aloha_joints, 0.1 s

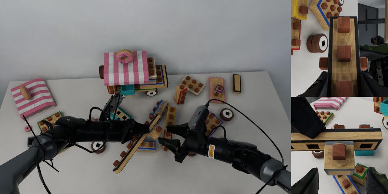R joints 17 81 -28 -68 -44 54, 274 -62 171, 45 81 -37, 80 -55 -23, 46. L joints -18 94 -50 -88 54 40, 286 11 181, 14 -89 -43, -5 -44 90, 31. Camera 14 15 800, 54 -3 -84, -5 -100 0
[-0.312, 1.637, -0.879, -1.537, 0.944, 0.699, 0.31, 0.295, 1.408, -0.493, -1.182, -0.775, 0.950, 0.47]

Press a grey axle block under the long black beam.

[-0.314, 1.635, -0.875, -1.534, 0.944, 0.697, 0.00, 0.308, 1.414, -0.496, -1.163, -0.769, 0.940, 0.46]
